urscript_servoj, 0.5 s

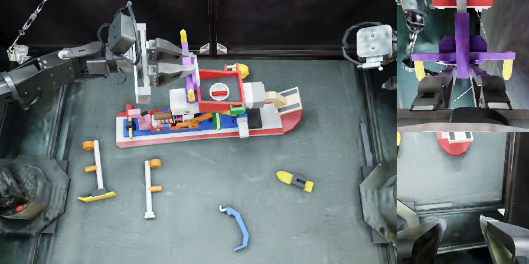R joints -58 -28 17 0 89 -56, 207 -332 286, 19 9 -98, 98 -2 19, 39. L joints 39 -11 31 -104 31 113, 210 41 312, 14 -98 -16, 99 14 1, 17. Camera -127 -7 849, 35 5 -94, 3 -100 -4
servoj([-1.0052, -0.4936, 0.2912, 0.0023, 1.5520, -0.9785]) # right
rq_move(91) # right
servoj([0.6815, -0.1995, 0.5421, -1.8224, 0.5332, 1.9665]) # left
rq_move(186) # left

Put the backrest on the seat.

rq_move(92) # right
servoj([0.6829, -0.1807, 0.5554, -1.8762, 0.5466, 2.0257]) # left
rq_move(255) # left
